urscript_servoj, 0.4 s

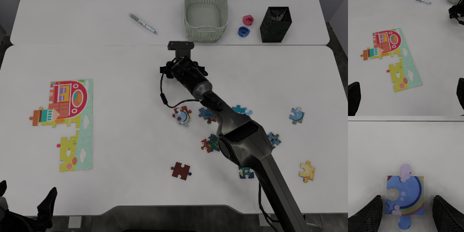R joints 31 160 -143 -24 48 41, 575 -23 13, 58 2 -81, 3 -100 0, 52. L joints -4 -2 -28 -2 64 3, 101 297 246, 84 -7 -53, -9 -100 -2, 100. Camera -5 0 863, 42 0 -91, 3 -100 2
servoj([0.5441, 2.8005, -2.4874, -0.4142, 0.8402, 0.7122]) # right
rq_move(122) # right
servoj([-0.0644, -0.0407, -0.4809, -0.0331, 1.1234, 0.0575]) # left
rq_move(0) # left

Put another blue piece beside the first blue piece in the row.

servoj([0.5692, 2.5440, -2.2584, -0.2341, 1.0598, 0.4341]) # right
rq_move(123) # right
